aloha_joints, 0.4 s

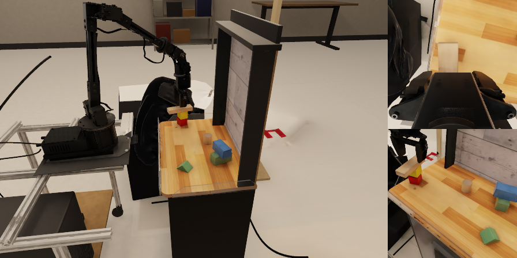R joints 29 11 24 2 57 17, 259 149 102, 0 -1 -100, 19 -98 1, 51. Camera 165 -673 466, 15 85 -50, 99 -17 0
[0.502, 0.186, 0.417, 0.032, 0.990, 0.294, 0.98]

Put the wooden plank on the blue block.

[0.517, 0.188, 0.418, 0.040, 0.987, 0.299, 1.00]
